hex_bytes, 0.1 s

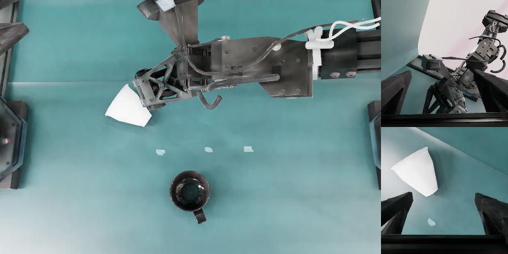R -50 543 230, -42 87 26, 84 26 48, 68. L -199 317 225, 94 -13 31, 24 -36 -90, 68. Camera 690, -1 97 26, 100 1 0

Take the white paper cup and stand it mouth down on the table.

7F97A483E7C57446D8010800800800800800800022
